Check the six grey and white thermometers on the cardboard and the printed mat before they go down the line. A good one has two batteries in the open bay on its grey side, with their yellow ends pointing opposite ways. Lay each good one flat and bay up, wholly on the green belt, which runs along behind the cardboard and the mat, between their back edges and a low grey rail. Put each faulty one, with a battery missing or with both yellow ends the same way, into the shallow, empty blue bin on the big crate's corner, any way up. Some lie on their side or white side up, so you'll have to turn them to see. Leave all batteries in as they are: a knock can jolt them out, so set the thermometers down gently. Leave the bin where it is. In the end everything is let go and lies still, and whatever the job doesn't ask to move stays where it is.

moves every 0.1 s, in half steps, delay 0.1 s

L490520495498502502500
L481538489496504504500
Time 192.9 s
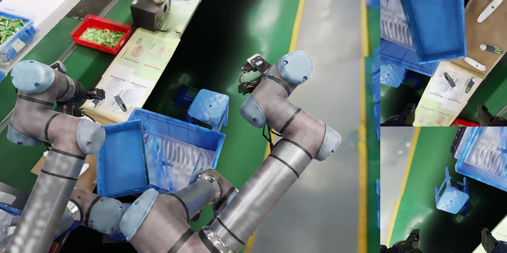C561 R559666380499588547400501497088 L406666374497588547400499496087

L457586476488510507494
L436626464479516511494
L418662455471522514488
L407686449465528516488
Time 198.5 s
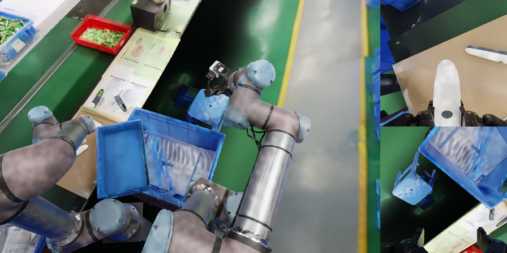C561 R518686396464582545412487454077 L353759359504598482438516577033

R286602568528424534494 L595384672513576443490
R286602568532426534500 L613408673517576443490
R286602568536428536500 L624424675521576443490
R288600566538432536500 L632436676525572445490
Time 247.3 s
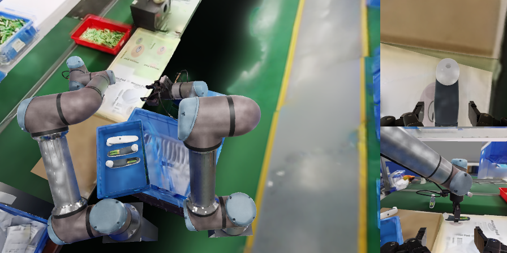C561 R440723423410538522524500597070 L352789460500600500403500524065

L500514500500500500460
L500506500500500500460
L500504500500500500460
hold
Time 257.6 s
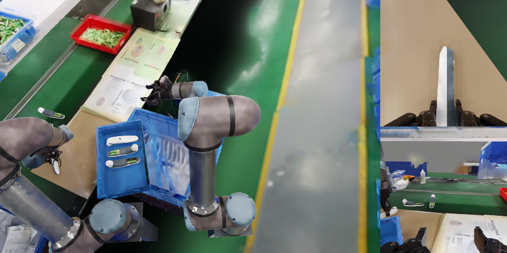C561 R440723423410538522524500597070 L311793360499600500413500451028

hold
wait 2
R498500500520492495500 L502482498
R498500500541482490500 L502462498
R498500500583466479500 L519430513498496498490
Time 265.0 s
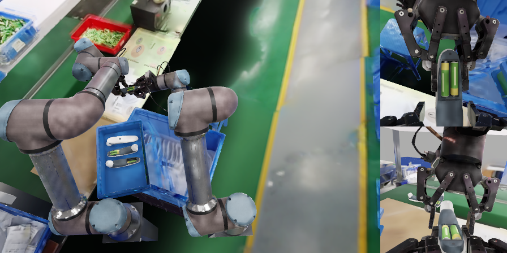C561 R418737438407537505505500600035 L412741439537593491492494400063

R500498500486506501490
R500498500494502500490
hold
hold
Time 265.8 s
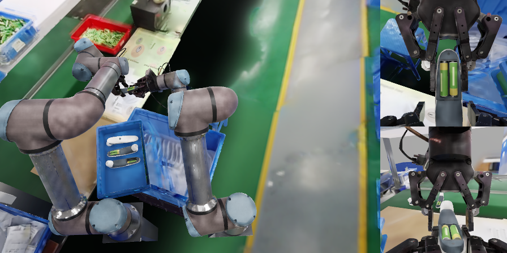C561 R418737438407538504508507599035 L412741439537593491492493401063

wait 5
L498498498
L494494496498502502500
L494496496
L494496496
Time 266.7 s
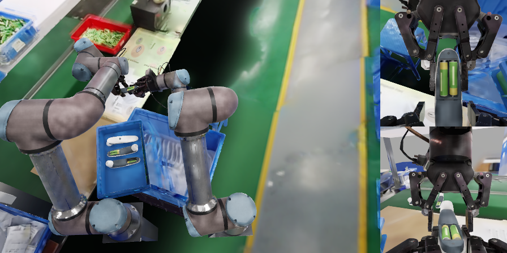C561 R418737439408538505508507599035 L412741438537593491492493401063

L498496498500500500460
L500498498500500500460
L500498498500500500460
hold
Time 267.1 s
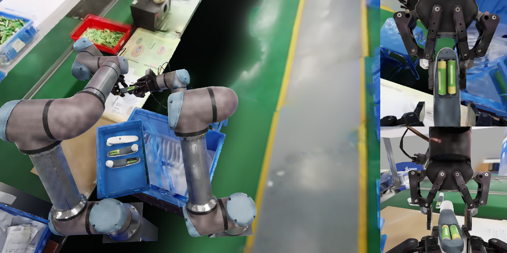C561 R418737439407538505508507599035 L411741438536593490492493401050

L500500498500500500460
L500500500500500500465
R500502500500500500535 L500500500500500500468
R502502500500500500535 L500502500500500500468
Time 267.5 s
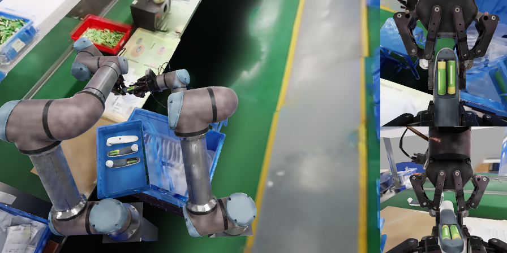C561 R418737439407538505508507599035 L411741438536593490492493401033

R518494499500500500535 L500502500500500500468
R534488498500500500535
R570474496500500502530 L482508501
R602456496500500502513 L462514502
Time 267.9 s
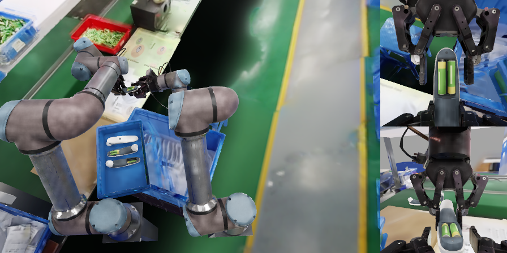C561 R421736438407538504507507599070 L411741438536593490492493401033

R609448478502508500500 L415534511498490504490
R606442462506516498500 L373554519493478510490
R586440431510526499500 L338568531491464518490
R567438406512532497500 L316578540487450523490
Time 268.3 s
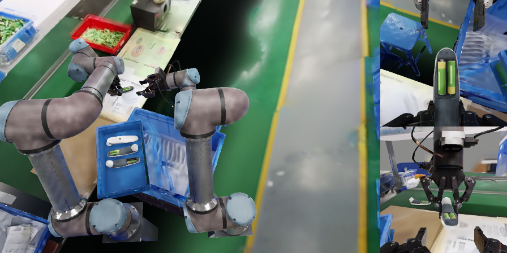C561 R433730435408538508511505599071 L400745439535593491497491400033

R549448409510528499500 L303584549486440527490
R536456420508522498500 L297586553486430529490
R523470445506514500500 L293588557488424531490
R516480467504508500500 L292588559488420533490
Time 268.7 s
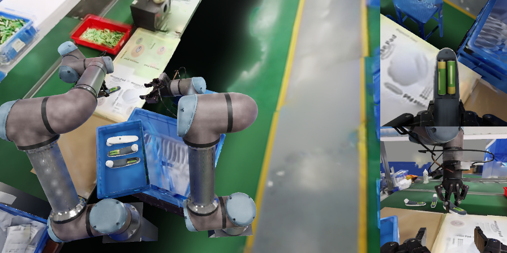C561 R439724425410538520522501598071 L377755445526596494524487404033

R509488482 L290588558492418534490
R506494492 L290590558492416534490
R504496496 L290590558496418532490
L292592559498420530490
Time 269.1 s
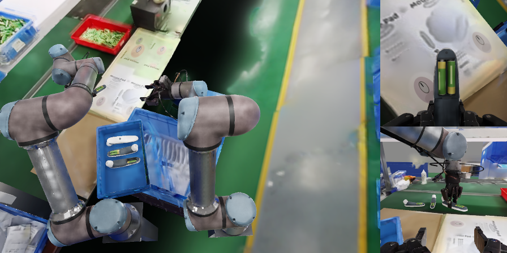C561 R440723423410537522523500597071 L352765453513599497557490418033

L294594559501428526490
L296598559503432524490
L313604552501450518490
L331610547501468512490
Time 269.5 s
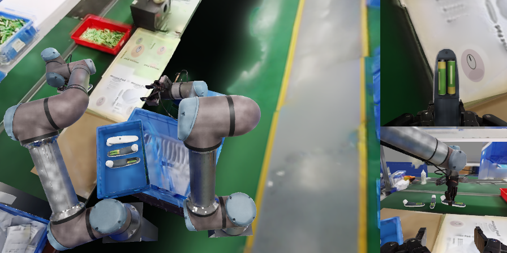C561 R440723423410537522524500597071 L327776460503600500579497439033

L372606535500482506490
L409600523500492504490
L445582513
L470568504
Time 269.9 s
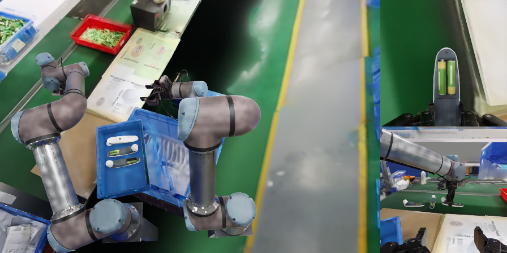C561 R440723423410537522524500597071 L313788464500600500583500445033

L484552501
L492540502
L496528500
L496520500
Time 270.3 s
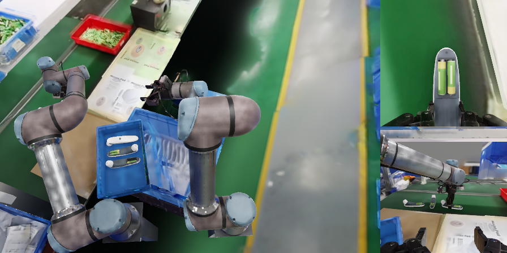C561 R440723423410537522524500597071 L311793464500600500584500445033

L498512500500500500521
L498508500500500500521
L498506500500500500521
L498504500500500500521
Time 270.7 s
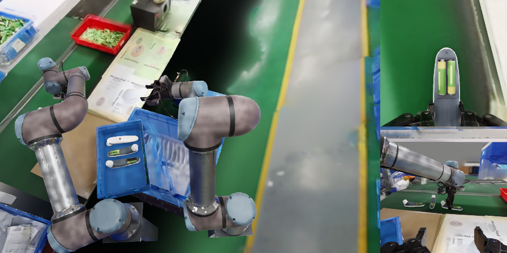C561 R440723423410537522524500597071 L311794464500600500584500445036

L498504500500500500518
hold
hold
hold
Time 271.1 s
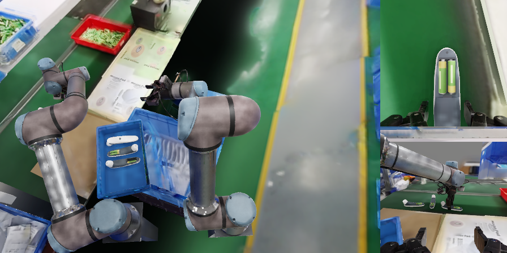C561 R440723423410537522524500597071 L311795464500600500584500445054

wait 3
L500482500
L500466500
L504446498
L506426498
L535418488
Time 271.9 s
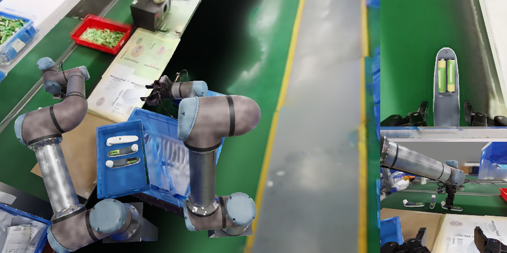C561 R440723423410537522524500597071 L311791464500600500584500445054

L564418473
L594424463
L613430456
L602446460500500500525
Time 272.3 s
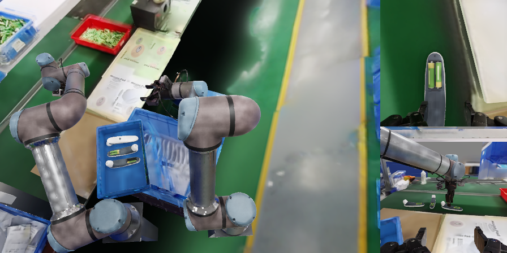C561 R440723423410537522524500597071 L318782461500600500584500445054

L586458467500500500525
L557472477500500500525
L537482486500500500525
L520488493500500500512
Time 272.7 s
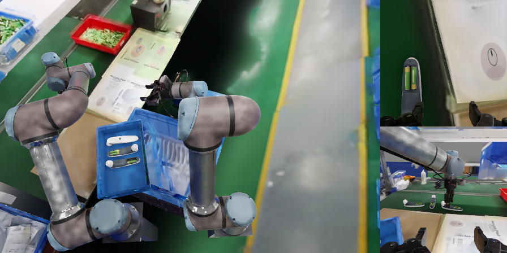C561 R440723423410537522524500597071 L328778457500600499584500445080

L510490497
L506492500
L504492500
L504494502
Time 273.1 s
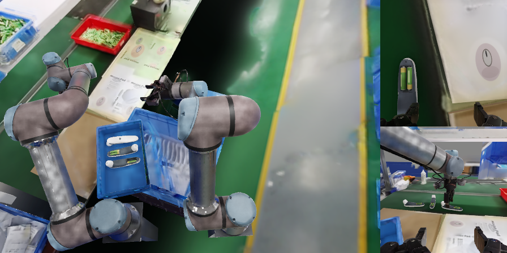C561 R440723423410537522524500597071 L329778457500600499584500445079

L502496500
hold
hold
hold
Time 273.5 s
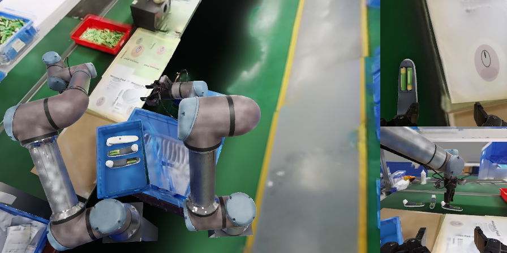C561 R440723423410537522524500597071 L329777457500600500584500445079

hold
hold
hold
hold
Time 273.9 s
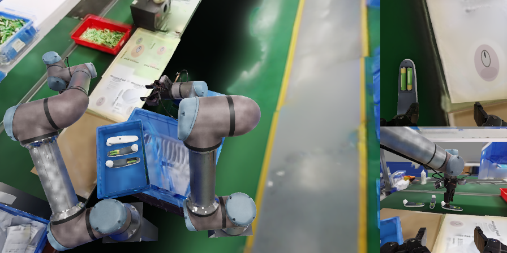C561 R440723423410537522524500597071 L329777457500600500584500445079

hold
hold
hold
hold
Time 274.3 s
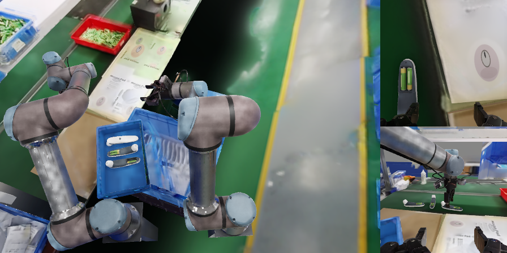C561 R440723423410537522524500597071 L329777457500600500584500445079

hold
hold
hold
hold
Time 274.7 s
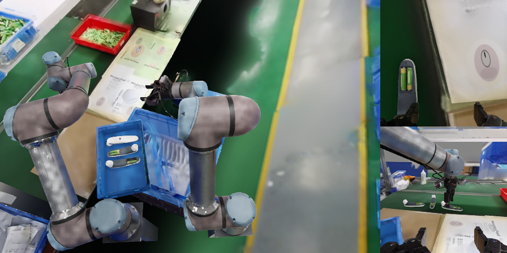C561 R440723423410537522524500597071 L329777457500600500584500445079

done
